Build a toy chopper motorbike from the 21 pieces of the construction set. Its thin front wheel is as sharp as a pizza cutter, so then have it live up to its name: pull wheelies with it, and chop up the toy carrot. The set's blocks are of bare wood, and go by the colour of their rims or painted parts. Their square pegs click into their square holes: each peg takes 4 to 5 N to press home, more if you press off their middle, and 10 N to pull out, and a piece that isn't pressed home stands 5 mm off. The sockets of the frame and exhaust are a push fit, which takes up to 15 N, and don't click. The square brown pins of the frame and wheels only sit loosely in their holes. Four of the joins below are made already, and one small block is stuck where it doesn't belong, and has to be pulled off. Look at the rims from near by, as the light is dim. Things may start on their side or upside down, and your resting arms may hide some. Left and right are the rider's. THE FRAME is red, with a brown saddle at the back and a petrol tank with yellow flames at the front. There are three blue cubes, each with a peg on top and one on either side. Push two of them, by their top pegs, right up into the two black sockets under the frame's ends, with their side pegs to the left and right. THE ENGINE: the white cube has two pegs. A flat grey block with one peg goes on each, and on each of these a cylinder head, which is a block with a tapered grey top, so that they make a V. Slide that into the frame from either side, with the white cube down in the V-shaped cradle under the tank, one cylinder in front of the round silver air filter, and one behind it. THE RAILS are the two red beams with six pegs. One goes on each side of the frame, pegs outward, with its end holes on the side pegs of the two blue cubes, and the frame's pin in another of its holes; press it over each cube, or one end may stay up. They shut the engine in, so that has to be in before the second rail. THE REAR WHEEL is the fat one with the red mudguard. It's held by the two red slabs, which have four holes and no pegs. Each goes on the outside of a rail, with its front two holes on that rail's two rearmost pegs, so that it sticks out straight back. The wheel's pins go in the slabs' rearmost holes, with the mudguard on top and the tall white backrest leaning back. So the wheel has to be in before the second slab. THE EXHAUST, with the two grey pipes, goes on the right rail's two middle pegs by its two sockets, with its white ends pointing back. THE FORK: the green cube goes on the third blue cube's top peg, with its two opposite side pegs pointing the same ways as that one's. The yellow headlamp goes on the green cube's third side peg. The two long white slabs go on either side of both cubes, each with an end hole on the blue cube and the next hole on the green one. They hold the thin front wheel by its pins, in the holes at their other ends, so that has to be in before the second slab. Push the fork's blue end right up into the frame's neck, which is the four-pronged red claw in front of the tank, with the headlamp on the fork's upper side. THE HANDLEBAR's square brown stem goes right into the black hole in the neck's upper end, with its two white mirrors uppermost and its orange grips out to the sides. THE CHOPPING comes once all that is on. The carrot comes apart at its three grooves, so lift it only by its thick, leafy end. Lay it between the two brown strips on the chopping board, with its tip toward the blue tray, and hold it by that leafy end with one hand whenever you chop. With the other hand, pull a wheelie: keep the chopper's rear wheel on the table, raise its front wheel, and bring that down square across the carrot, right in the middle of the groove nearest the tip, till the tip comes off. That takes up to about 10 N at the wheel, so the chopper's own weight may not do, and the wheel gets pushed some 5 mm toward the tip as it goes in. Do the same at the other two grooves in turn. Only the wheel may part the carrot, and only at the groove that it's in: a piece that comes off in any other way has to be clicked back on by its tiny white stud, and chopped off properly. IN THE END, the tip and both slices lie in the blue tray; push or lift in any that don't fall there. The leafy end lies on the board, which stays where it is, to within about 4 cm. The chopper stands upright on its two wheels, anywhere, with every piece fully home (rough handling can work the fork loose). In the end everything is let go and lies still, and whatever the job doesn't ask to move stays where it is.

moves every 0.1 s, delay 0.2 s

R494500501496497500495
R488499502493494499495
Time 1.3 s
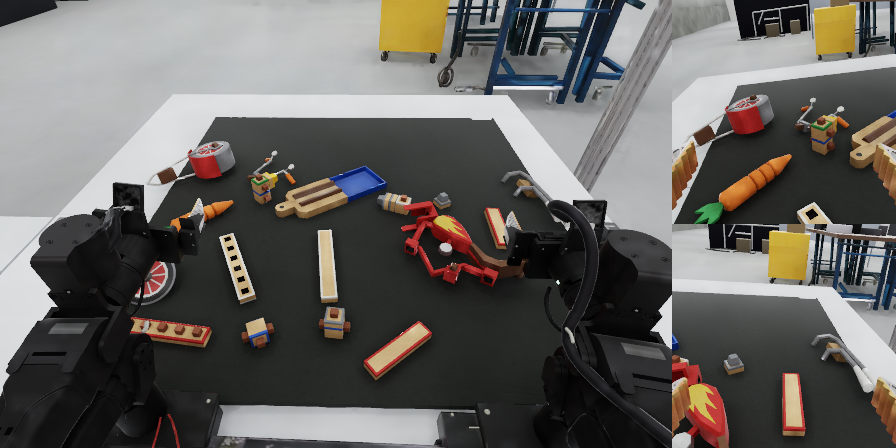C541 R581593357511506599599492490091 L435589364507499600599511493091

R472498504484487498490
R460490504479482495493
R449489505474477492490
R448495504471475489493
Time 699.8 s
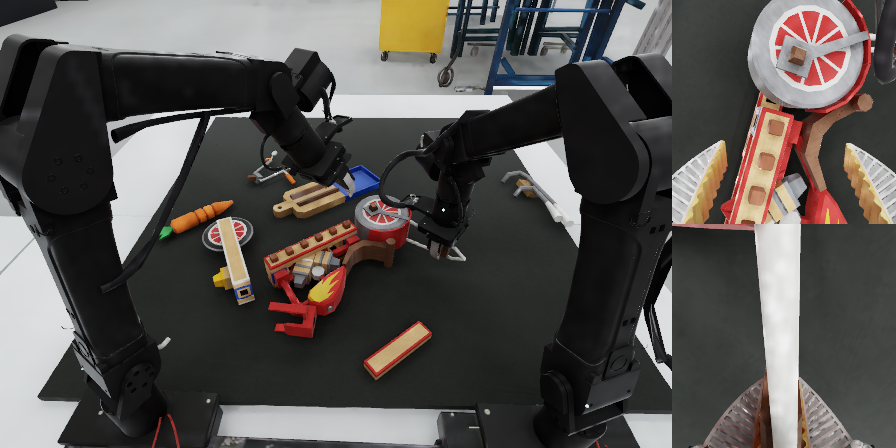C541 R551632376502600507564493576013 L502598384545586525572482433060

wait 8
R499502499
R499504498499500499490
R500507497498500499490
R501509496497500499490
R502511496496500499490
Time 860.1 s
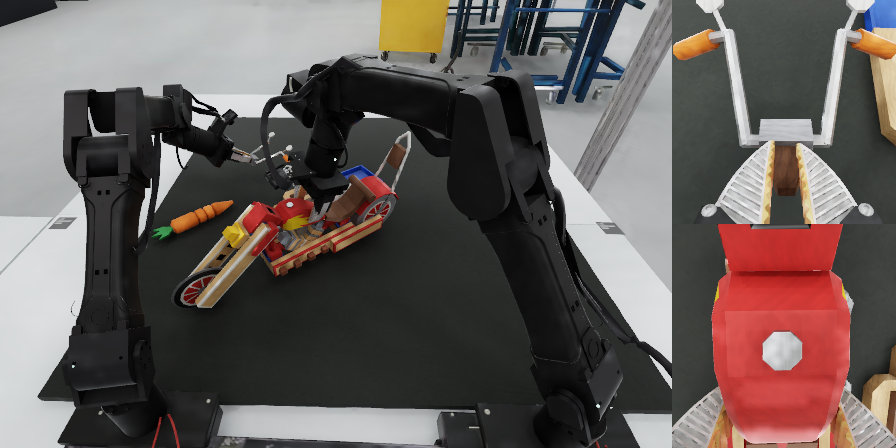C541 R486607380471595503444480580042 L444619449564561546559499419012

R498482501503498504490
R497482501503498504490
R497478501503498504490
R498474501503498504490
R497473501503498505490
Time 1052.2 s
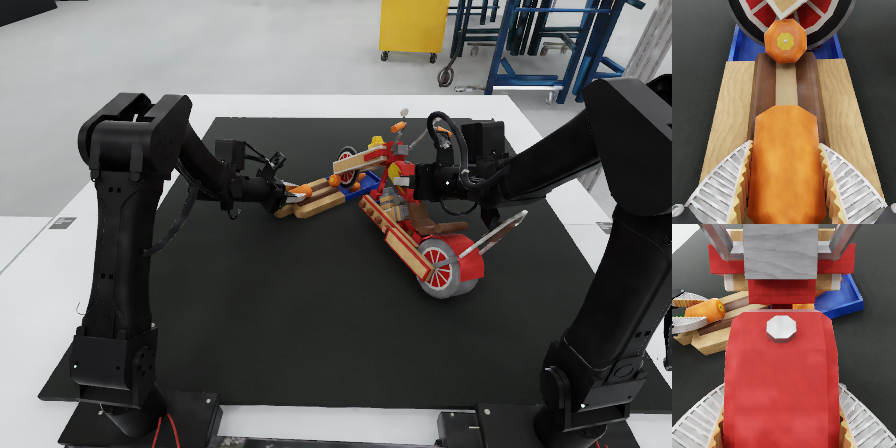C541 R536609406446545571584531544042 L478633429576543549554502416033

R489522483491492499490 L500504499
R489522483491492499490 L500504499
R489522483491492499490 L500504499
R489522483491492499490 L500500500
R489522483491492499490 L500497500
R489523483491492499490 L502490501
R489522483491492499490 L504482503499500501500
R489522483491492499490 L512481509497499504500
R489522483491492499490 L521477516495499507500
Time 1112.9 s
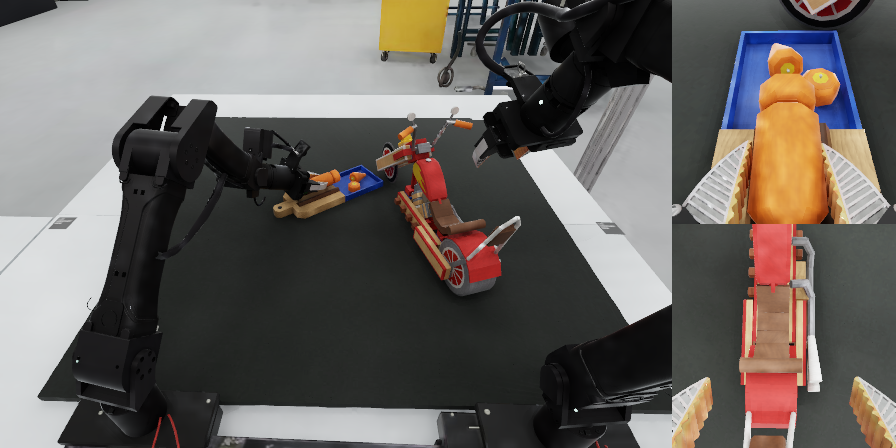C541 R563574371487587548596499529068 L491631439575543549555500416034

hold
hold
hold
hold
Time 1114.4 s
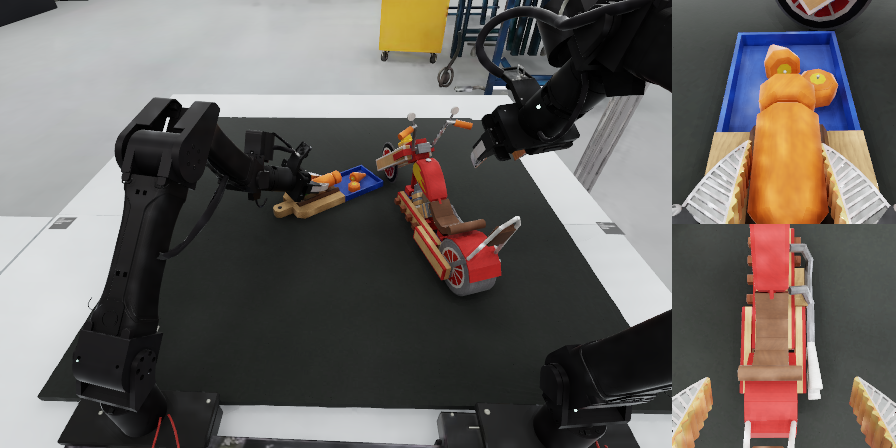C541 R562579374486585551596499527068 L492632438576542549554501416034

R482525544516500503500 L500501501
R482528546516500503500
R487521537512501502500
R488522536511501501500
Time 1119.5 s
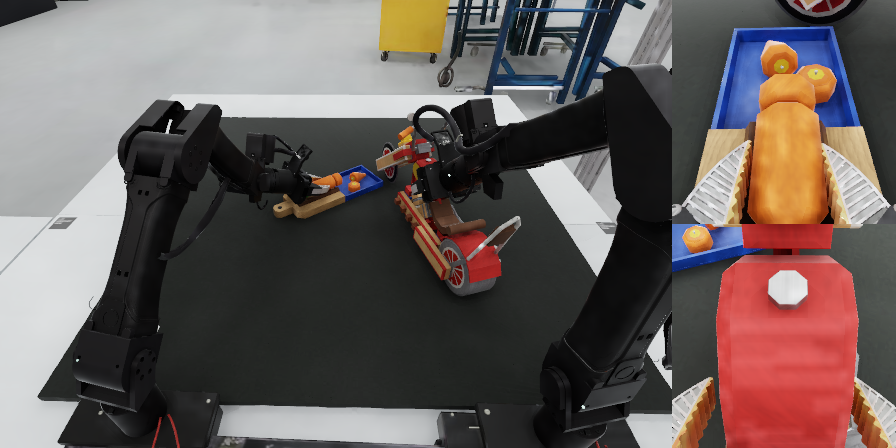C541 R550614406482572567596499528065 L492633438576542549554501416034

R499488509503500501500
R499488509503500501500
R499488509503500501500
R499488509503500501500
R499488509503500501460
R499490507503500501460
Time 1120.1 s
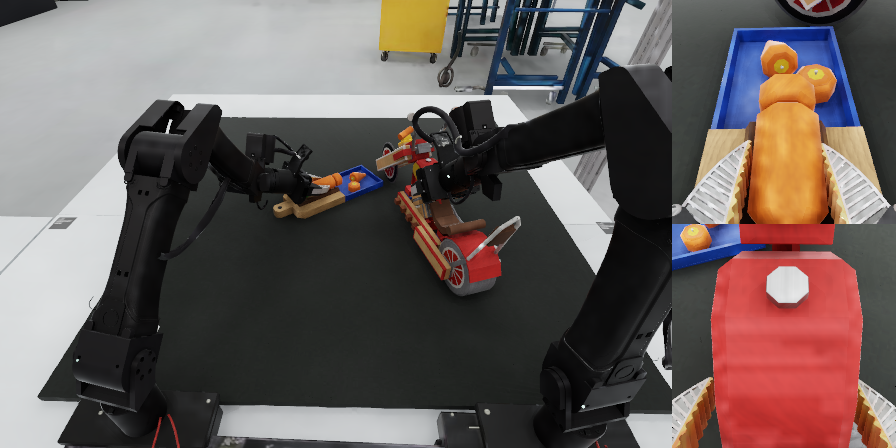C541 R550614407482572567596499528065 L492633438576542549554501416034

R500495503501500501460
R499496502501500501460
R499496502501500501460
R499496502501500501460
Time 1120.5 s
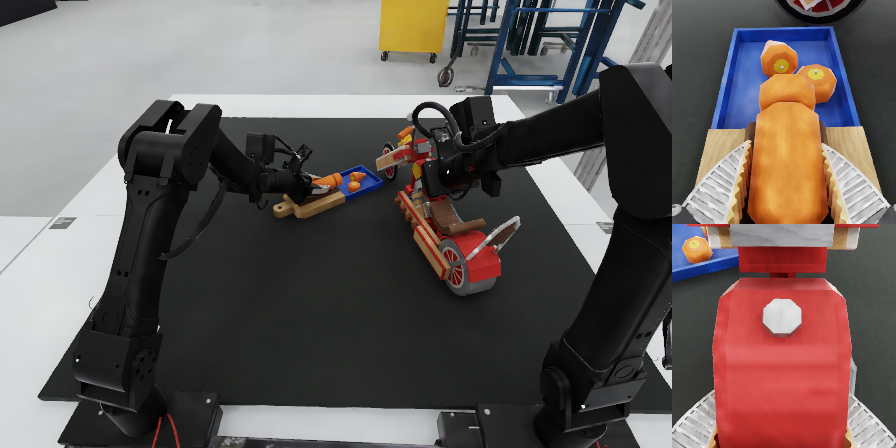C541 R550612408482571568596498527042 L492633438576542549554501416034

R499496502
R500496502
R500496502
R500496502
R499496502
R499496502
R499496502
R500496502
R500496502
R500496501
R499496501
R499496501
R500496501
R500496501
R500496501
R499496501
R500496501
R500496501
R500496501
R499496501
R499496501
R500496501
R500496501
R500496501
R499496501
R500497501
R499491504503500500490
R499485507505500501490
R498478508507500501490
R499472509509500501490
R498467510511499501490
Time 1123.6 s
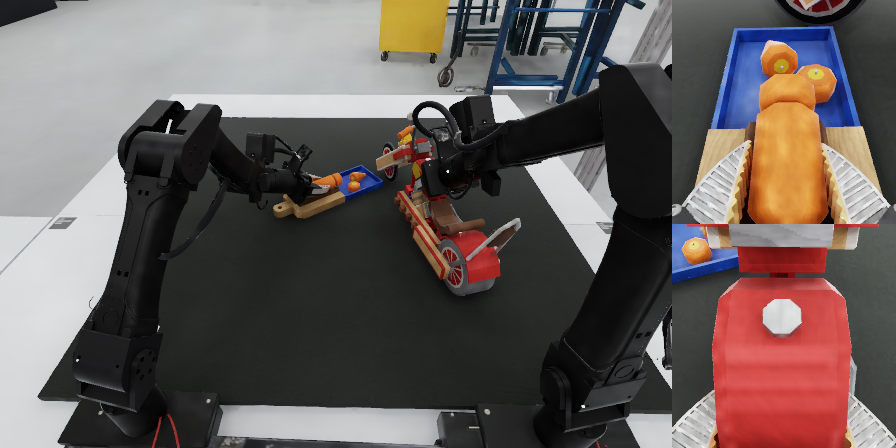C541 R549612408482571568596499527042 L492633438576542549554501416034

R498461511513499502490
R498460510514499502490
R498458509514499502490
R498456507515499502490
R498455506516499502490
R498454504517498503490
R498455503518498503490
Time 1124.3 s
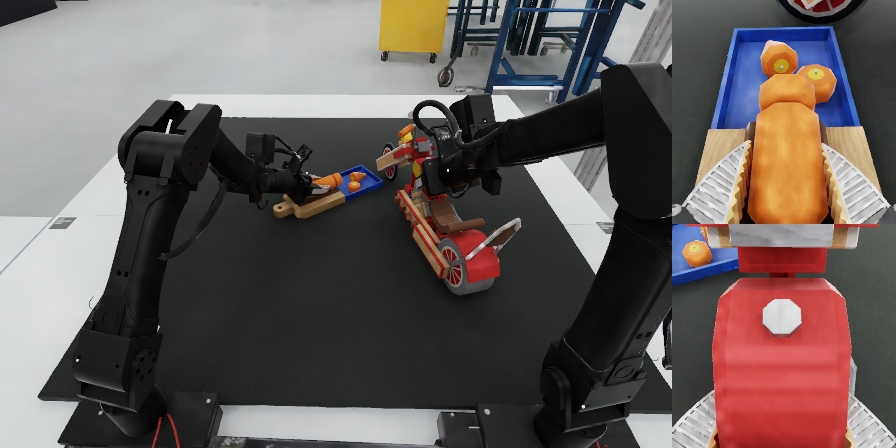C541 R549611408482571568597500526042 L492633438576542549554501416034

R497455503519498503490
R495453505520497503490
R493453507520497504490
R491453507521496504490
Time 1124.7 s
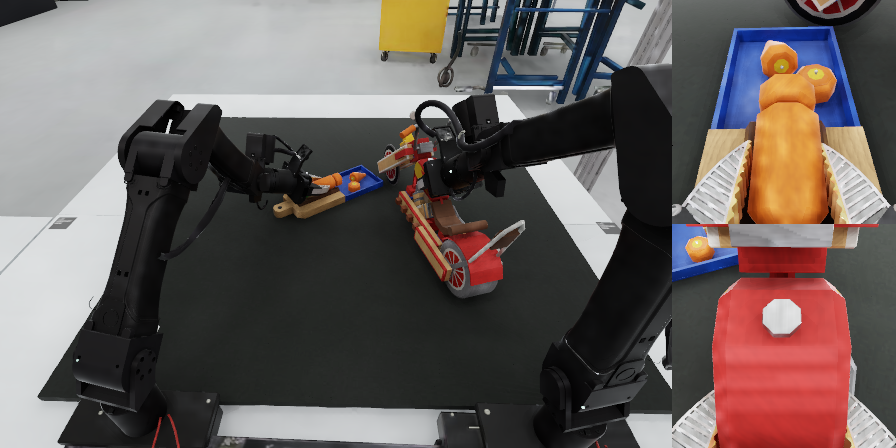C541 R550611405482571568597500526042 L492633438576542549554501416034

R488452507521495504490
R484452506522494504490
R479452506522492505490
R476452506522490505490
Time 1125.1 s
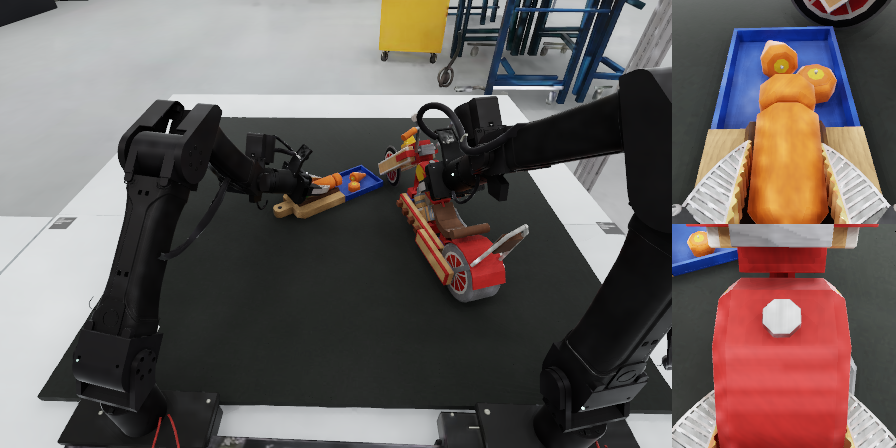C541 R550611403482571568596500526042 L492633438576542549554501416034

R475452507522490505490
R474452507522489505490
R471453506521488505490
R468453505520487505490
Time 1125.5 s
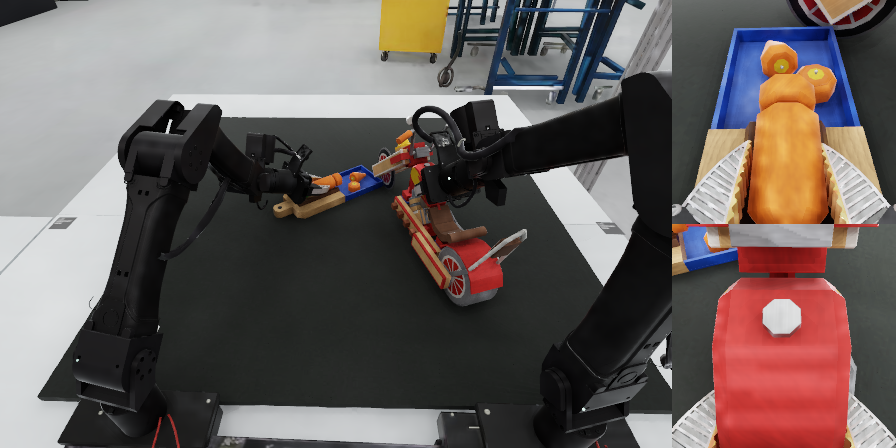C541 R547611402479571568596500529042 L492633438576542549554501416034

R467453504520486506490
R465454503520484506490
R463455502519483507490
R460455501519482507490
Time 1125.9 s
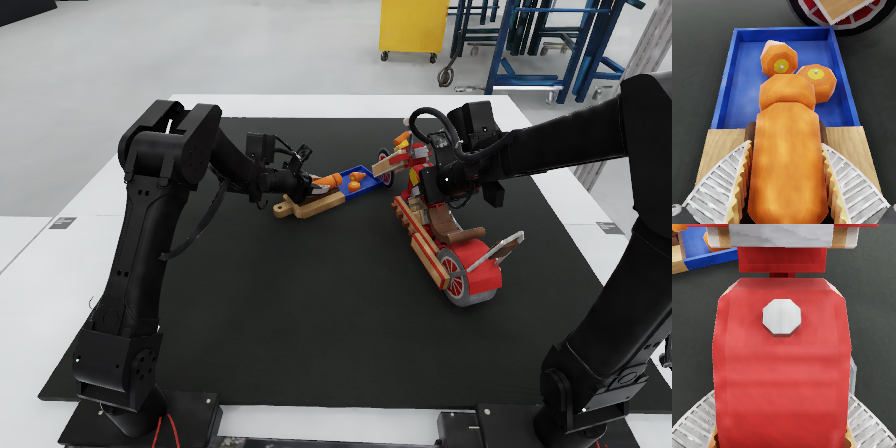C541 R547611401481570568596498529042 L492633438576542549554501416034

R458456500519481507490
R458456500519480508490
R459456500518480508490
R460456501518480508490
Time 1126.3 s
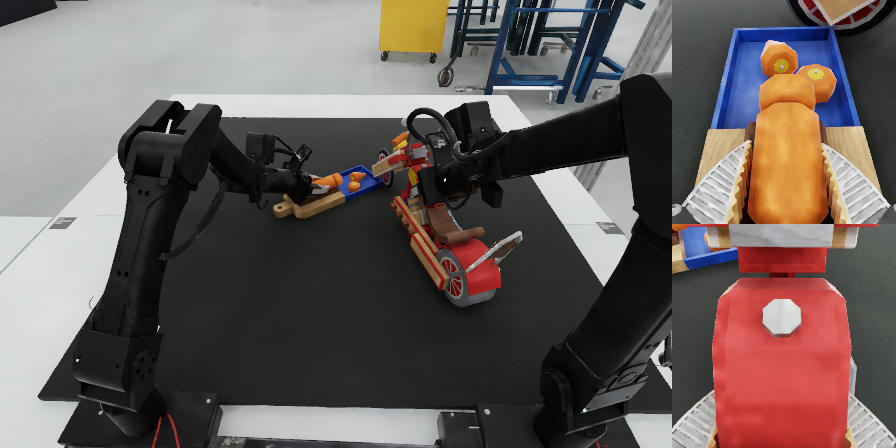C541 R546611401481570569596497529042 L492633438576542549554501416034

R460456501518480508490
R460456501518480508490
R460456501518481508490
R460456500518481509490
R462457501518481509490
R465458503517483509490
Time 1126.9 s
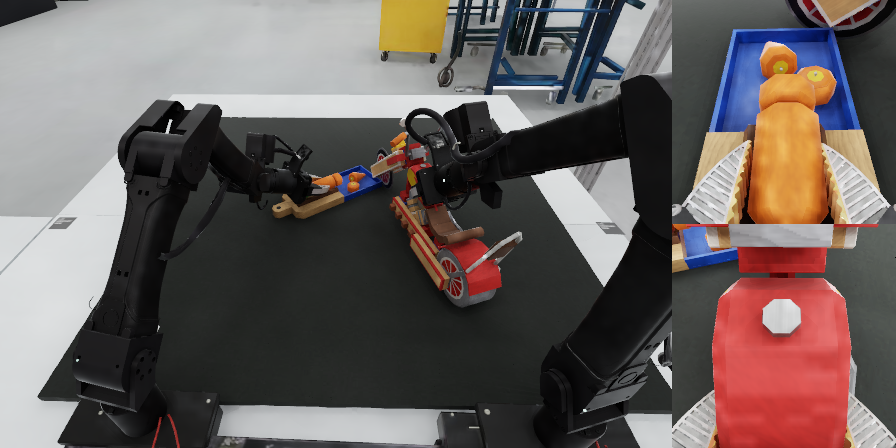C541 R545611401481570569595496531042 L492633438576542549554501416034

R466458504517483509490
R466458505517483510490
R466458505517483510490
R472457507517487509490
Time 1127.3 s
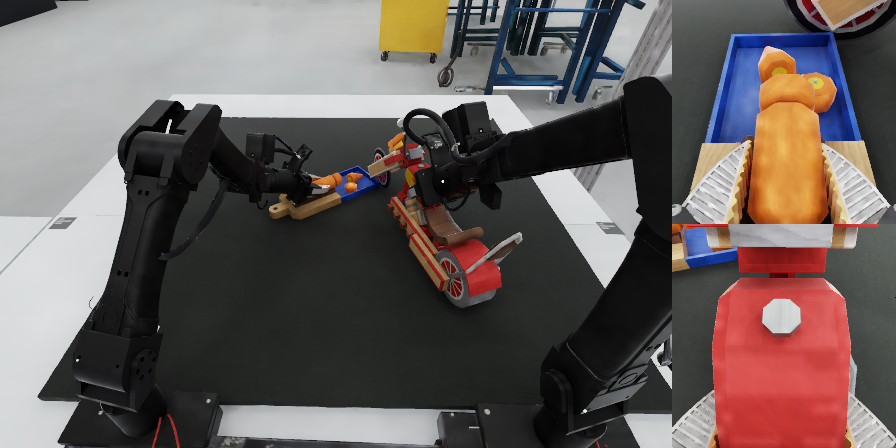C541 R545611400480570569595496532042 L492633438576542549554501416034

R478456510518490508490
R484455511519494508490
R489454513519497507490
R495452515520500507490
R500451517521502506490
R501452517521503506490
R502452516521503506490
R503452515521503507490
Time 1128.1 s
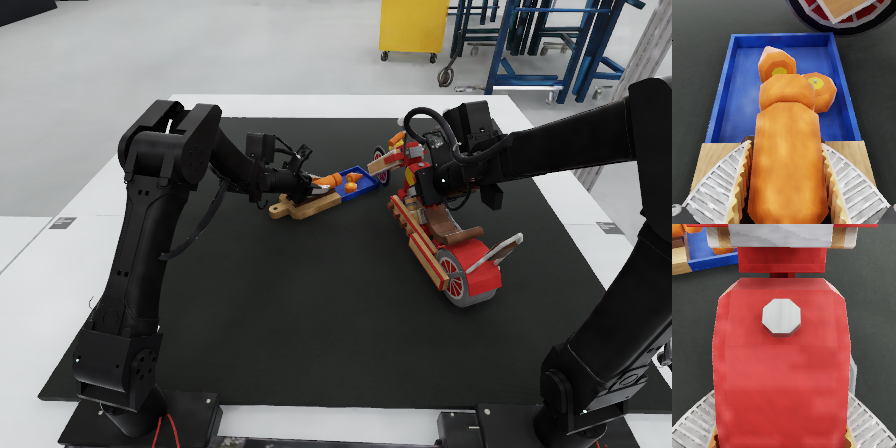C541 R544609400480568570595496531042 L492633438576542549554501416034

R504452515522503507490
R504451515522503507490
R504450516522503507490
R504450516522503507490
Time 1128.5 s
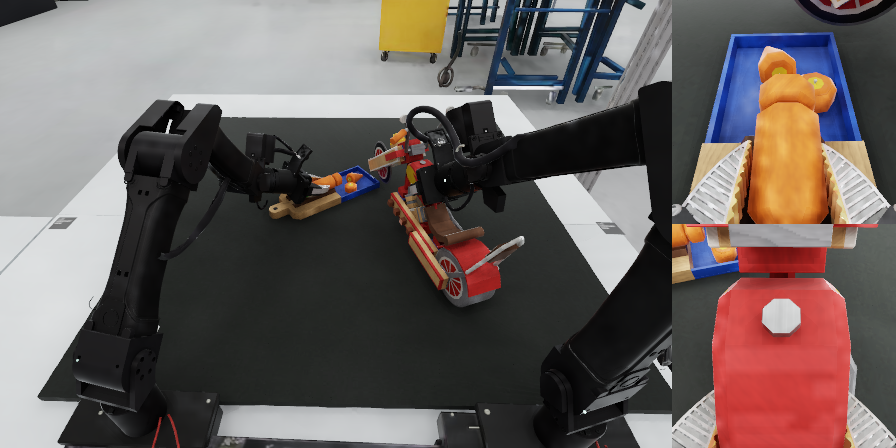C541 R545608399479566572595497531042 L492633438576542549554501416034

R504450516522503507490
R504451515522503507490
R504452515521502507490
R504453516521502507490
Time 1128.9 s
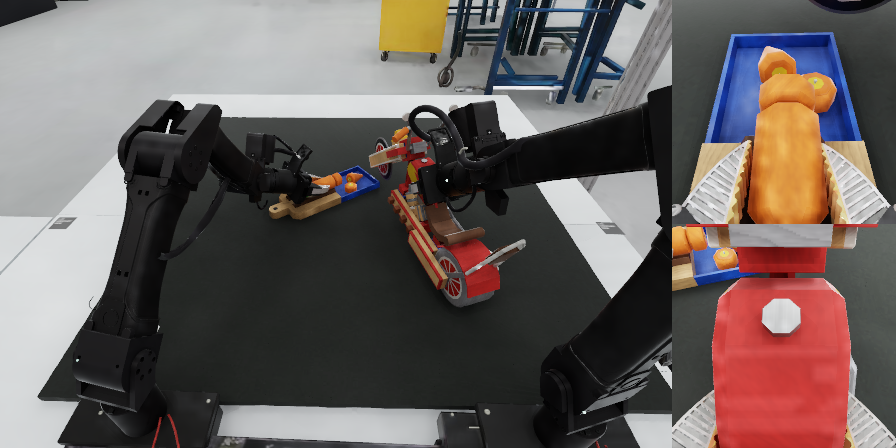C541 R545607399479565573595497530042 L492633438576542549554501416034

R503455517520502506490
R504456517520503506490
R505456517520503506490
R505456517520503505490
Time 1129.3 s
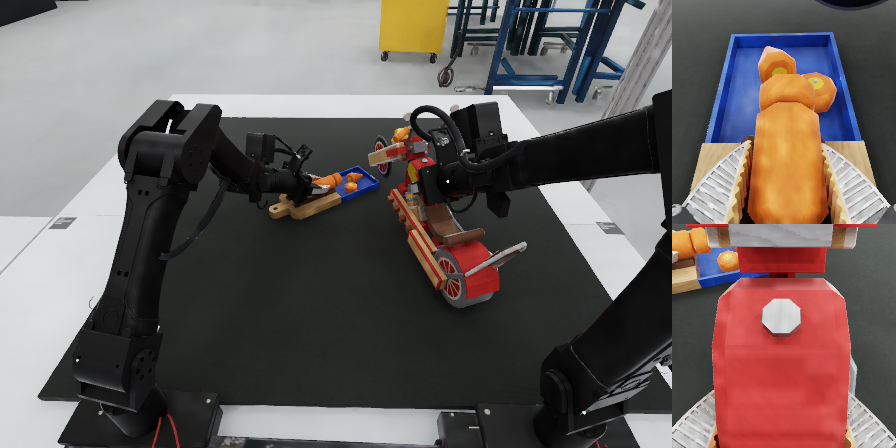C541 R544606398478564574595498530042 L492633438576542549554501416034

R505455518520503505490
R505454518520503505490
R504454518520503505490
R504454518520503505490
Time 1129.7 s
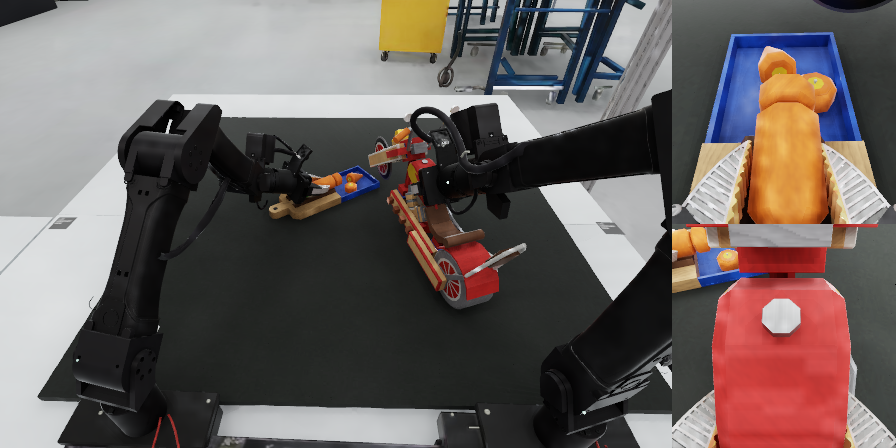C541 R544607398478564574595498530042 L492633438576542549554501416034

R505454518520503505490
R505454518520503505490
R503453517520502505490 L498500499
R502452517521502506490 L497500499
R500449516522501506490 L496500498
R498447514523500507490 L496500497
R497446513523500507490 L495500496
R496445513524500507490 L494500496
R495446514524499507490 L493501496
R493446514523499507490 L493501495
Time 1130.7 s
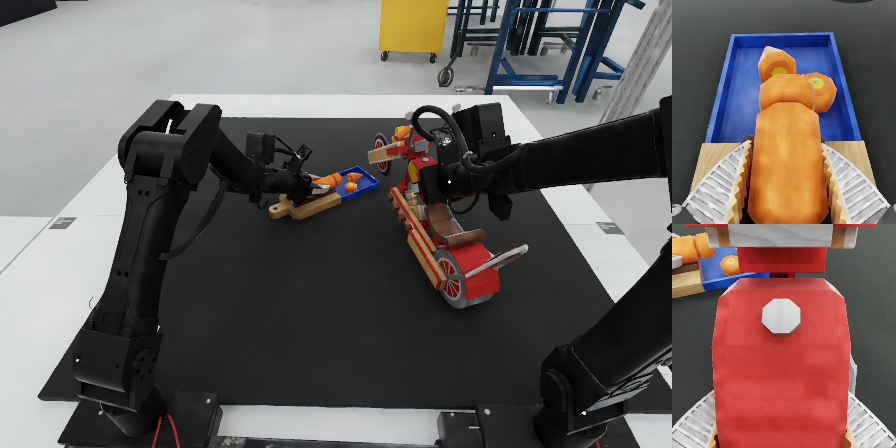C541 R544605397477562575595498531042 L492633438576542549554501416034

R491447515522498507490 L493501495
R491448515522498507490 L495500495
R489448516522497507490 L495500496
R487447517523496506490 L495500496
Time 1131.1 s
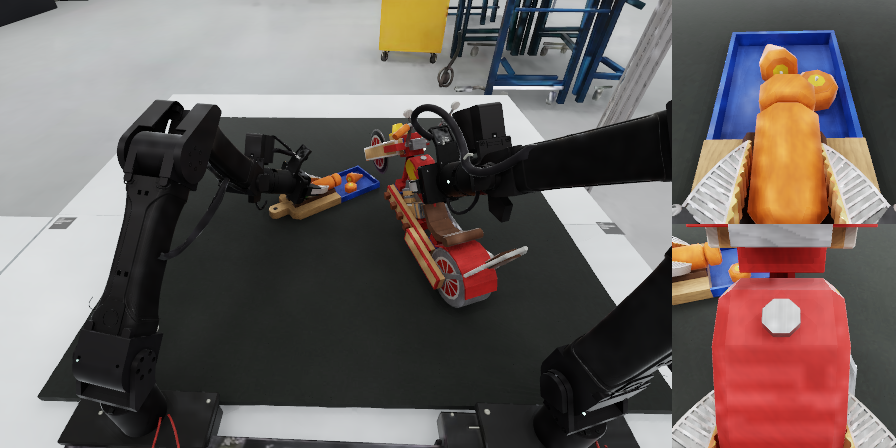C541 R543604397475560576595499532042 L492634438576542549554501416034

R485447517523495506490 L495500496
R483447517522495506490 L495500496
R483448518522494506490 L495500496
R483448519522494506490 L495500496
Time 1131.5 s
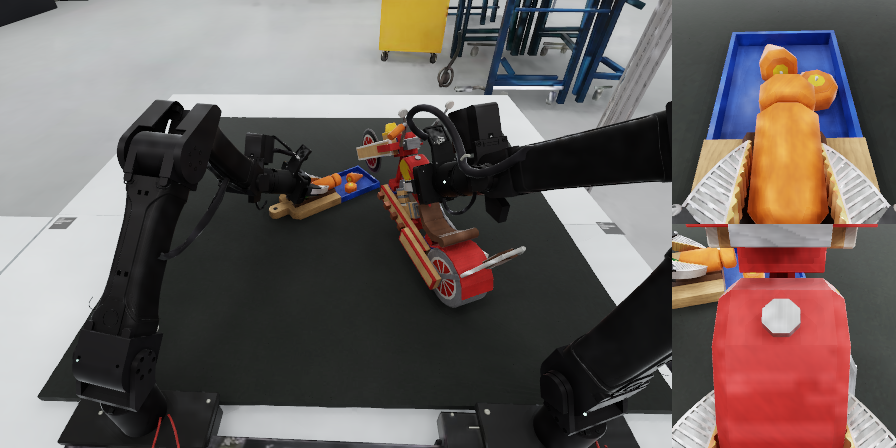C541 R539603396471559575593500536042 L492634438576542549554501416034

R482449521522494506490 L496500496
R482449522522494505490 L497500497
R481449523522494505490 L497500498
R481449525522494506490 L498501498
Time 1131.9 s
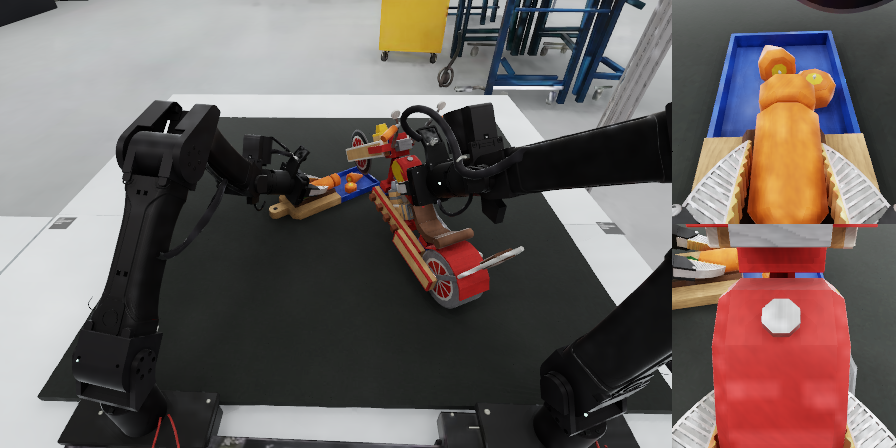C541 R536603395467559574591501541042 L491634438577541549553502415034

R483449526522495506490 L497501498
R484449527522495506490 L497500498
R484448526522495506490 L497500498
R484447527522496506490 L497500498
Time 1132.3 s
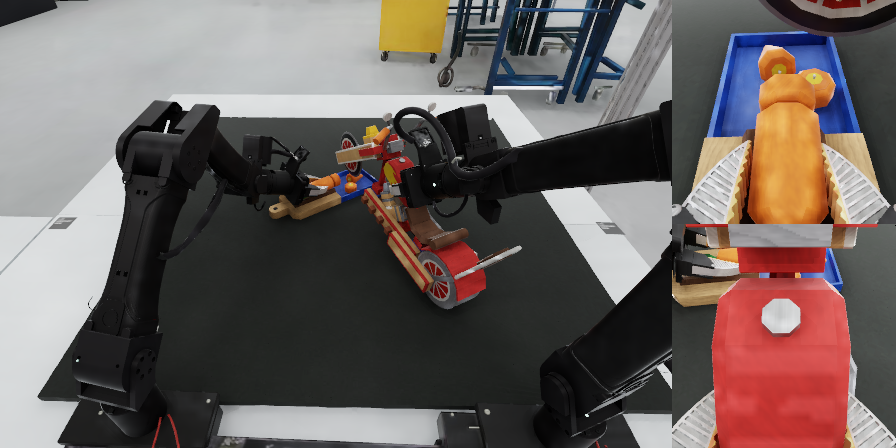C541 R532604394463559572589500546042 L491634438577541549553502415034

R485448526522496506490 L498500498
R486448526521496507490 L498501498
R488449526521497507490 L498501498
R490450526521498507490 L498500498
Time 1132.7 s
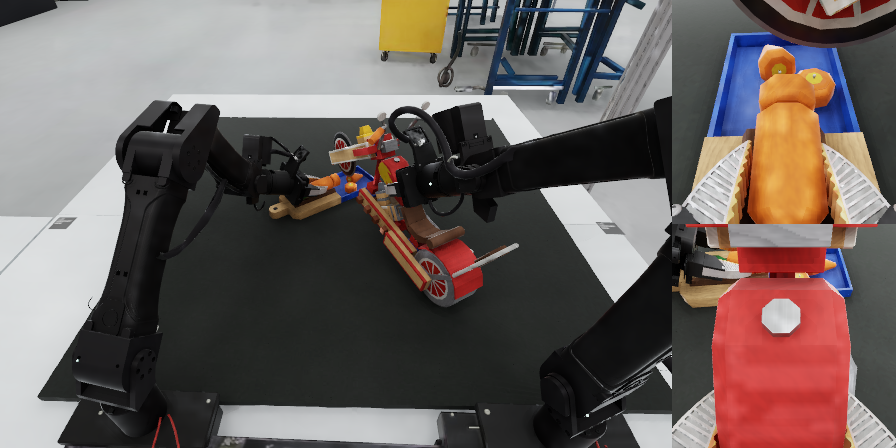C541 R530603394460558571587500549042 L491634438577541549553502415034

R491450525521499506490 L498500498
R492450525521499506490 L498500498
R492450525521499506490 L498501498
R493450526521499506490 L498501498
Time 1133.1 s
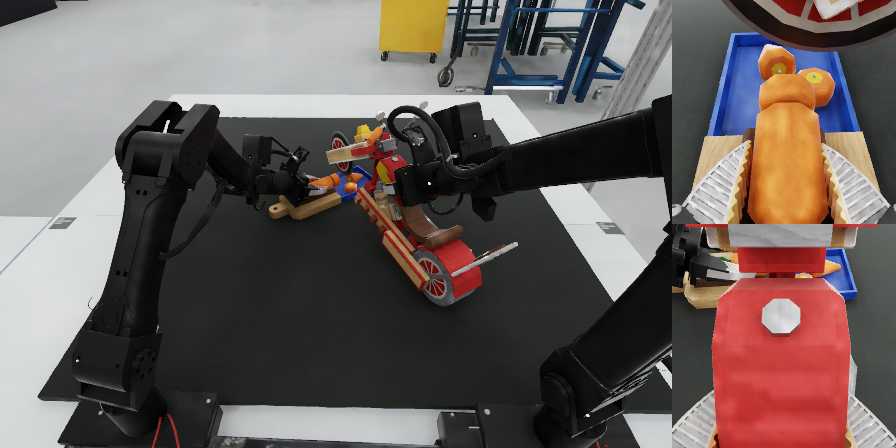C541 R529603394460558571587500549042 L491634438577541549553502415034

R493450526521499506490 L499500499
R493450526521499507490
R493450526521499507490
R493450526521499507490
R493450526521499507490
R492451526521499507490 L498500499
R491452524520499506490 L498500499
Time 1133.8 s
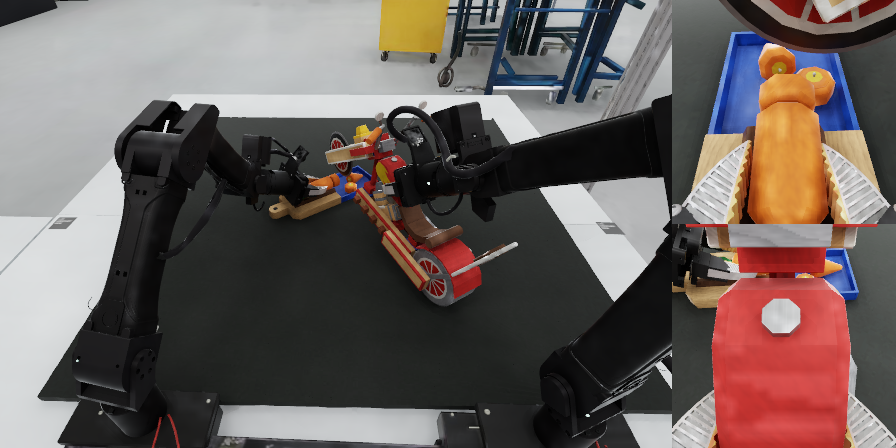C541 R529603395459558571587500550042 L491634437577541549553502415034

R490458521518498506490 L498499500
R491465519516498505490 L497499501499499501490
R490470517514498504490 L497499501
R489472517514497504490 L498499501
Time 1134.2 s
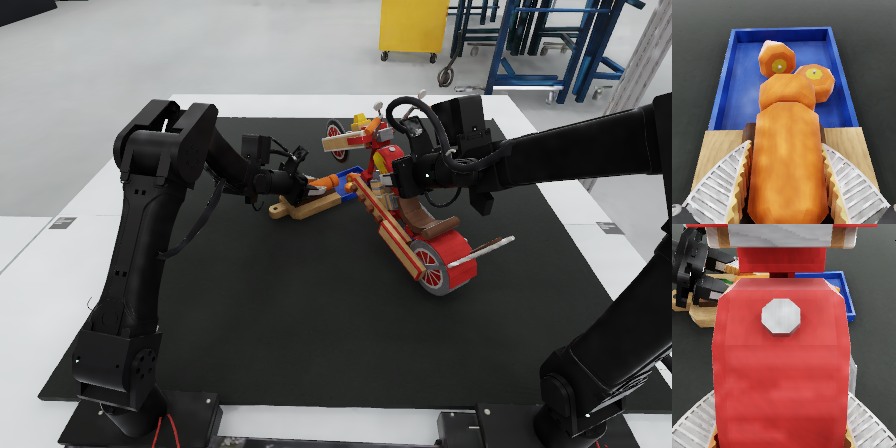C541 R527598397457554573586499551042 L490634437577542548553501415034

R488471517514497504490 L498499502
R487470517514497504490 L499499502
R487468517515497505490 L499499502
R487468517515496505490 L498499502
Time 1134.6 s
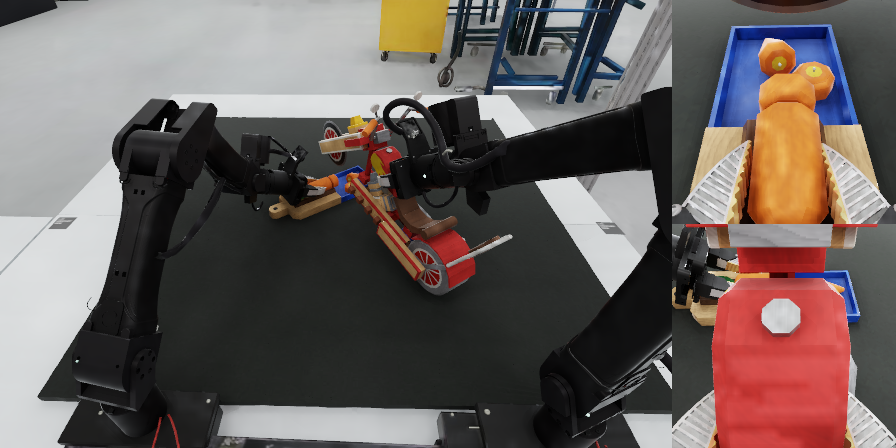C541 R526600398457555572585498553042 L490634437577543548553501415034

R488468517515497505490 L499499502
R489467517515497505490 L499499502
R490466517515498505490 L499499502
R490466517515498505490 L499499502
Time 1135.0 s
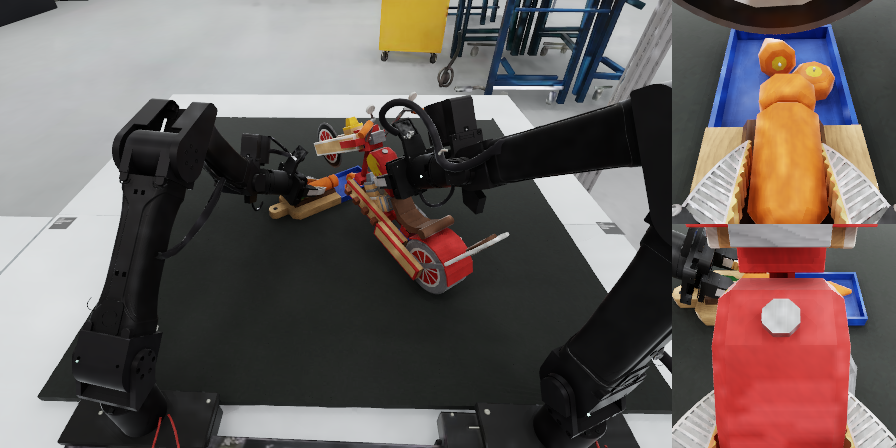C541 R525601399455555570584498555042 L490634437577543548553501415034

R491466516515498505490 L499499502
R491467515515498505490 L499499502
R492468514514498505490 L499499502
R492468514514499505490 L499499502
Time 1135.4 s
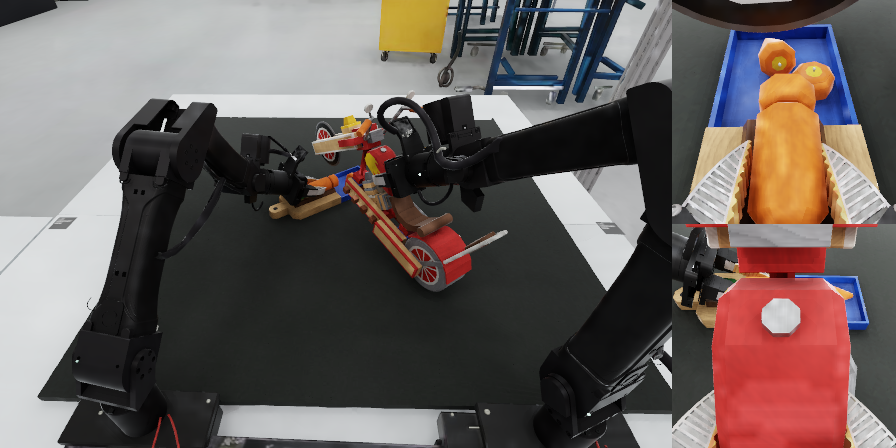C541 R524600399455555570583498555042 L490634437577543548553500415034

R492468514514499505490 L499499502
R493468515514499505490 L499499502
R493468515514499505490 L499499502
R493468515514499505490 L499499502
R494469515514499505490 L499499502
R494469514514499505490 L499499502
R494470514514500505490 L500499502
R495471513513500505490
R495472513513500505490
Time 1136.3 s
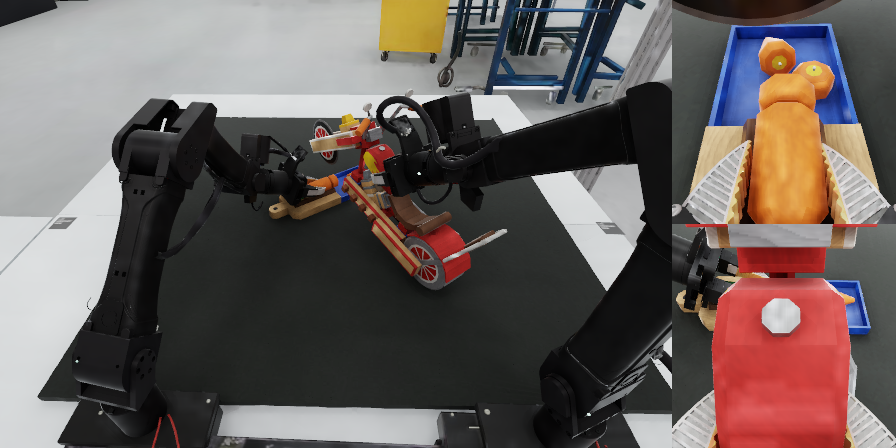C541 R523599400454554571583497556042 L490634437577543548553500415034

R495473513512500505490
R495473513512500505490 L500498501
R495473512512500505490 L500498501
R495473512512500505490 L500498501
R495473512512500505490
R495473512512500505490 L500498501
R495473512512500505490
R495473512512500505490
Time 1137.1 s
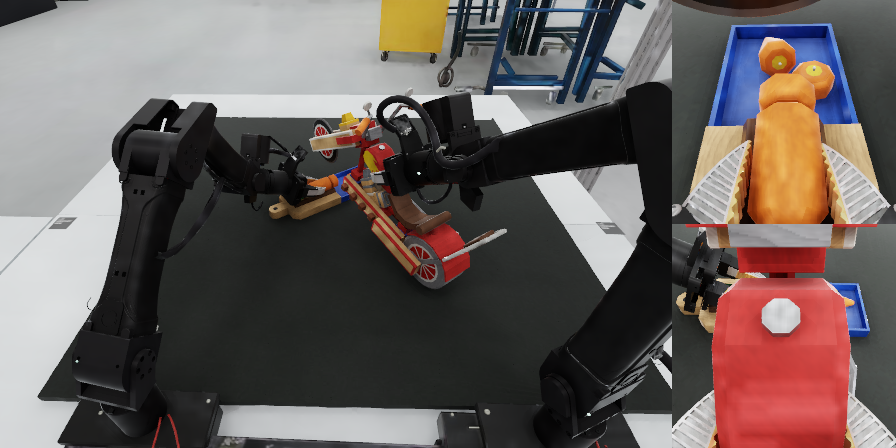C541 R523599400454553571583497556042 L490634437577543548553500415034

R496476511511500504490
R497480509509500503490
R497483507507500503490
R498485506506500502490
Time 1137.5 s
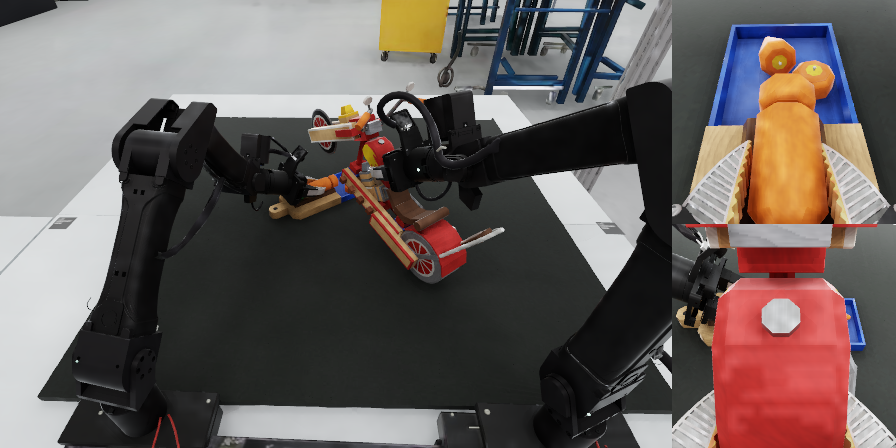C541 R523596401453549574583496556042 L490634437577543548553500415034

R498486506506500502490
R498486506506500502490
R498486506506500502490
R498487505506500502490
R498489505505500502490
R499491504504500502490
R499494503503500501490
R500497501502500501490
R500500500500500500490
R501504498499500499490
R502508496497501499490
R503511494496501498490
R503514493495501498490
R504515492495501498490
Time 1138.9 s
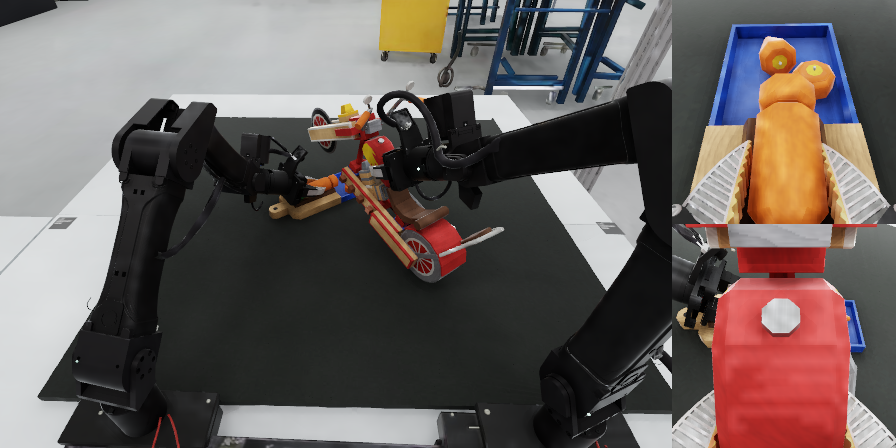C541 R523597401453550573583496556042 L490634437576543548553500415034

R505516491495501498490
R505517491495502498490
R505515492495502498490
R505517491495502498490
